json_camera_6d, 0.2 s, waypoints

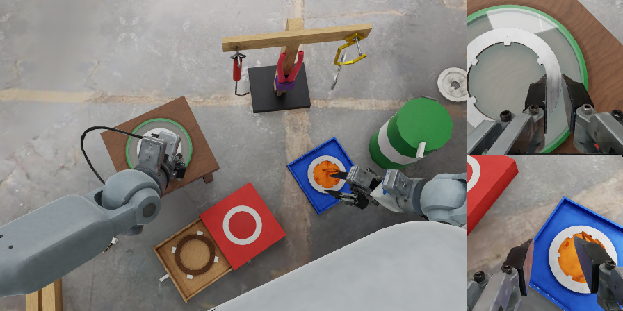R 238 70 1109, -59 -6 81, 40 -89 22, 39. L -132 -2 1045, 14 -26 96, 96 27 -6, 14. Camera 1200, 0 -24 -97
{"right": {"position": [0.238, 0.070, 1.109], "rotation": [-0.703, -0.450, -0.551, 0.398, -0.891, 0.220], "gripper": 0.039}, "left": {"position": [-0.132, -0.002, 1.045], "rotation": [0.239, -0.929, -0.283, 0.961, 0.267, -0.065], "gripper": 0.014}}

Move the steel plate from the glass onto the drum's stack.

{"right": {"position": [0.239, 0.070, 1.109], "rotation": [-0.702, -0.451, -0.552, 0.398, -0.890, 0.221], "gripper": 0.040}, "left": {"position": [-0.146, -0.006, 1.015], "rotation": [0.240, -0.927, -0.287, 0.961, 0.269, -0.063], "gripper": 0.000}}
